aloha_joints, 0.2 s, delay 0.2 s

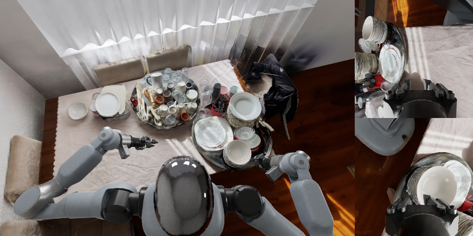R joints -150 39 110 135 -8 34 -67, 213 -391 217, 29 23 -93, 73 57 37, 25. L joints 96 -9 -50 -132 8 -27 51, 319 147 236, 18 -63 -76, -33 69 -65, 32. Camera -45 6 1266, 46 1 -89, -1 -100 -2
[1.683, -0.160, -0.868, -2.300, 0.145, -0.475, 0.886, 0.31, -2.612, 0.686, 1.916, 2.357, -0.141, 0.588, -1.171, 0.24]

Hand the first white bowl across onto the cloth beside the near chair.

[1.652, 0.025, -0.828, -2.354, 0.184, -0.489, 0.827, 0.23, -2.619, 0.684, 1.919, 2.357, -0.142, 0.587, -1.167, 0.23]
